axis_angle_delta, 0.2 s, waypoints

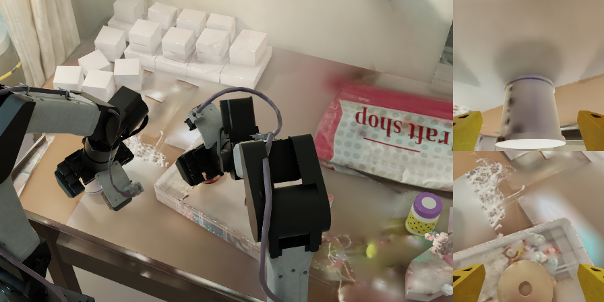R 366 43 67, 42 59 -69, 83 -55 2, 83. L 268 242 35, 17 36 -92, -90 45 1, 83. Camera -385 -273 1052, 60 22 -77, 34 -94 0

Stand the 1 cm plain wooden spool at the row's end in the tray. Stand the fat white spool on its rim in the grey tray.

right position: -1.1 -0.6 -2.9; rotation: -0.45 0.88 -0.16 3.7; gripper: 8.3
left position: -0.1 0.1 -0.3; rotation: -0.14 0.64 0.76 1.1; gripper: 8.3
